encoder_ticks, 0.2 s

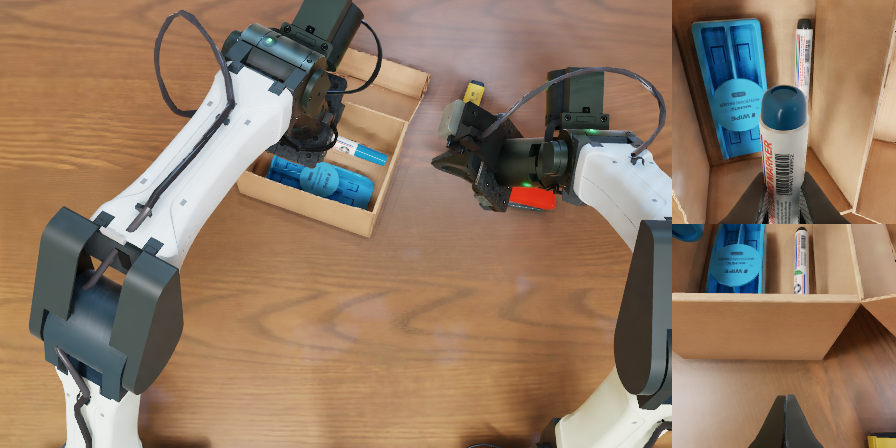R joints -1 106 60 -23 -47 -64, 379 -142 93, 28 72 -64, 94 -35 2, 0. L joints -31 118 104 -60 0 -97, 399 20 149, 23 -13 -96, 89 -37 27, 14. Camera 22 23 914, 32 -3 -95, -3 -100 3
2031,3249,2731,1786,1512,1324,0,1698,3387,3226,1364,2052,950,14

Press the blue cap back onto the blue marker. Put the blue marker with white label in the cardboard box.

2015,3338,2835,1728,1492,1290,0,1699,3404,3250,1357,1981,961,0
